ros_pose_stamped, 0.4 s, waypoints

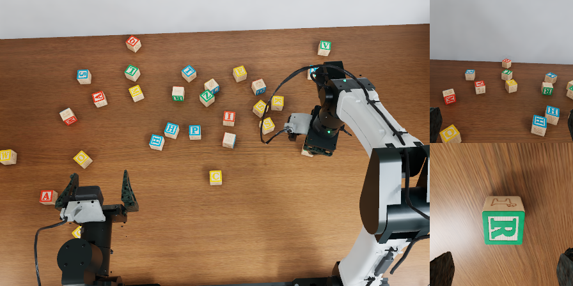R 355 -239 67, 0 0 -100, 94 -33 0, 62. L 242 252 196, 100 2 -5, 2 -100 2, 101. Camera 24 20 910, 37 -1 -93, -4 -100 -1
right_pose: {position: {x: 0.3546, y: -0.2387, z: 0.0669}, orientation: {x: 0.816, y: 0.578, z: 0.001, w: 0.001}}
right_gripper: {position: 0.0616}
left_pose: {position: {x: 0.2421, y: 0.2523, z: 0.1956}, orientation: {x: 0.726, y: 0.013, z: 0.688, w: 0.001}}
left_gripper: {position: 0.1008}

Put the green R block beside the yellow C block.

right_pose: {position: {x: 0.3526, y: -0.2356, z: 0.0241}, orientation: {x: 0.816, y: 0.578, z: -0.007, w: -0.001}}
right_gripper: {position: 0.0624}
left_pose: {position: {x: 0.2421, y: 0.2523, z: 0.1957}, orientation: {x: 0.725, y: 0.013, z: 0.688, w: 0.001}}
